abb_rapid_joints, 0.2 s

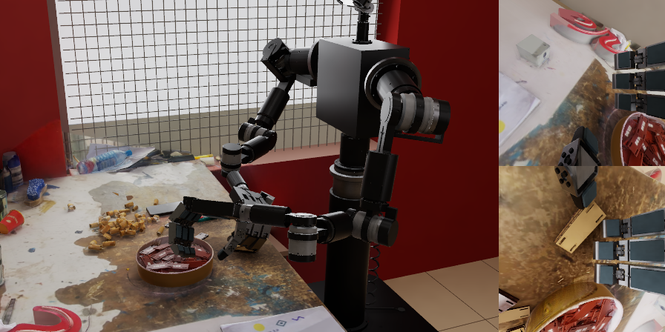R joints 133 -93 -114 -42 -89 -50 70, 371 145 28, 29 -8 -95, -61 -78 -12, 24, tips -112 -66 130, -103 -105 127, -72 -114 125, -49 -131 118. L joints -96 -69 -141 89 -83 -83 -76, 580 375 150, 25 32 -92, 96 -21 19, 58, tips -112 60 135, -120 128 137, -94 145 136, -70 163 128. Camera 938 1678 887, -32 -88 -34, -94 34 0
T_ROB_R: MoveAbsJ [132.6,-93.2,-114.4,-42.4,-89.0,-50.0,69.5], vmax, fine, tool0;
T_ROB_R: g_MoveTo 23.7;
T_ROB_R: Set_thumb [-112.3,-66.4,129.8];
T_ROB_R: Set_index [-103.4,-104.5,127.1];
T_ROB_R: Set_middle [-72.3,-113.7,125.2];
T_ROB_R: Set_ring [-49.0,-131.1,118.5];
T_ROB_L: MoveAbsJ [-96.3,-69.2,-141.5,89.0,-83.1,-83.0,-75.8], vmax, fine, tool0;
T_ROB_L: g_MoveTo 58.1;
T_ROB_L: Set_thumb [-111.9,60.3,134.7];
T_ROB_L: Set_index [-120.4,127.8,136.9];
T_ROB_L: Set_middle [-94.0,144.7,135.8];
T_ROB_L: Set_ring [-70.3,163.4,127.8];

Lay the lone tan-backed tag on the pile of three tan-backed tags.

T_ROB_R: g_MoveTo 23.5;
T_ROB_R: Set_thumb [-112.7,-66.1,129.9];
T_ROB_R: Set_index [-104.1,-105.3,127.2];
T_ROB_R: Set_middle [-72.0,-113.3,125.1];
T_ROB_R: Set_ring [-48.8,-130.9,118.4];
T_ROB_L: g_MoveTo 57.2;
T_ROB_L: Set_thumb [-112.4,61.1,134.0];
T_ROB_L: Set_index [-120.3,127.7,136.9];
T_ROB_L: Set_middle [-94.1,144.8,135.8];
